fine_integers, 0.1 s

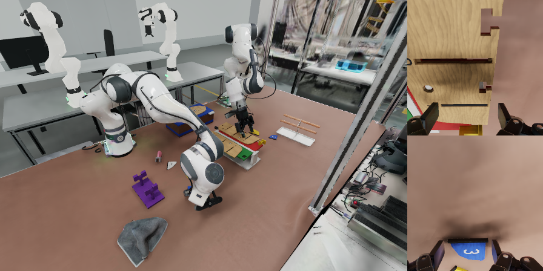R 558 -365 12, -51 12 -85, -24 -97 0, 66. L 490 106 113, 49 3 -87, -7 100 0, 78. Camera 1050 -716 775, -63 52 -58, 64 77 0
55764,-36506,1221,-29399,3621,8409,6592,48964,10578,11301,-869,26323,245,7842

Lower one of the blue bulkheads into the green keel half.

55847,-36570,1431,-29383,3588,8399,6635,48968,10584,11299,-857,26325,246,7788
